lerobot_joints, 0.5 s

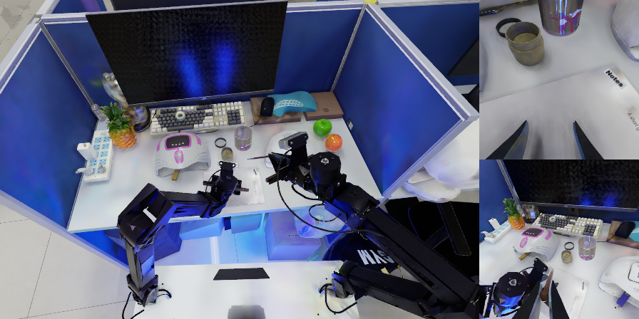R joints 39 59 58 -15 2 9, 298 -83 317, 77 56 -30, 54 -83 -16, 6. L joints -43 108 51 20 -23 -16, 391 45 35, 78 -19 -59, -23 -97 1, 41. Camera -103 26 886, 57 -2 -82, -3 -100 0
{"right_j1.pos": 38.6, "right_j2.pos": 58.6, "right_j3.pos": 58.1, "right_j4.pos": -15.2, "right_j5.pos": 2.2, "right_j6.pos": 9.2, "right_grip.pos": 7, "left_j1.pos": -42.9, "left_j2.pos": 108.3, "left_j3.pos": 50.6, "left_j4.pos": 20.0, "left_j5.pos": -23.2, "left_j6.pos": -16.2, "left_grip.pos": 47}

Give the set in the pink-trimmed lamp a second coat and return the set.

{"right_j1.pos": 38.6, "right_j2.pos": 58.6, "right_j3.pos": 58.1, "right_j4.pos": -15.2, "right_j5.pos": 2.2, "right_j6.pos": 9.2, "right_grip.pos": 0, "left_j1.pos": -31.1, "left_j2.pos": 99.5, "left_j3.pos": 37.8, "left_j4.pos": 26.6, "left_j5.pos": -13.7, "left_j6.pos": -8.8, "left_grip.pos": 47}
